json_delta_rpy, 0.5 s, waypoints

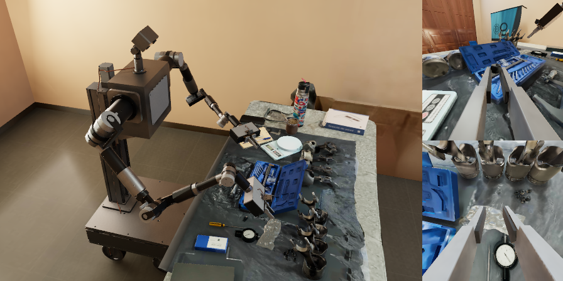R 785 -348 129, 62 10 -78, 13 -99 -2, 22. L 637 153 111, 72 -67 -17, -68 -73 1, 10. Base. Head 0 43. Camera 857 -1541 1304, -22 79 -56, 96 27 0

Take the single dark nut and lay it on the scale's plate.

{"right": {"position": {"x": -2.4, "y": -39.4, "z": 1.7}, "rotation": {"roll": -0.9, "pitch": -0.1, "yaw": -2.9}}, "left": {"position": {"x": 8.5, "y": 6.8, "z": -4.5}, "rotation": {"roll": 0.4, "pitch": 0.2, "yaw": 1.4}, "grip": 0.08}, "base": {"forward": 0.0, "left": 0.0, "turn_left": -0.2}, "head": {"pan": 0.0, "tilt": -0.1}}
